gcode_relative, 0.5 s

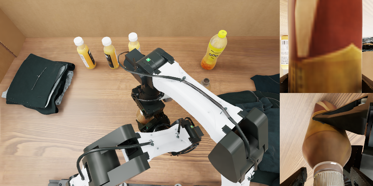R 265 34 172, -15 17 -97, -84 -54 4, 53. L 268 35 98, 67 58 -46, -65 76 2, 63. Camera 49 8 752, 44 7 -89, 4 -100 -6

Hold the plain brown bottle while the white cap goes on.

T1 G91 G1 X2.2 Y-5.3 Z33.9 A0.2 B-0.5 C-0.2 S54.4
T2 G91 G1 X0.0 Y0.0 Z0.0 A0.0 B0.0 C0.0 S45.0
